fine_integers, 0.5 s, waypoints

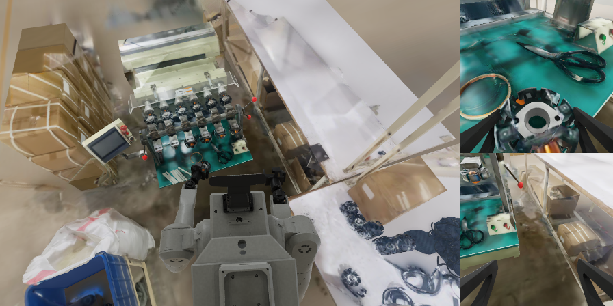R 443 -248 236, 93 -1 -37, -1 -100 0, 90. L 587 183 44, 84 -38 -38, -41 -91 1, 81. Camera -122 39 1563, 47 -3 -88, -6 -100 0
44276,-24804,23648,25918,-142,17561,8952,58677,18256,4448,23756,-5045,15818,8110

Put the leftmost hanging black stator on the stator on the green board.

44276,-24804,23648,25918,-142,17561,8920,59203,18109,5331,23535,-5075,16047,4078
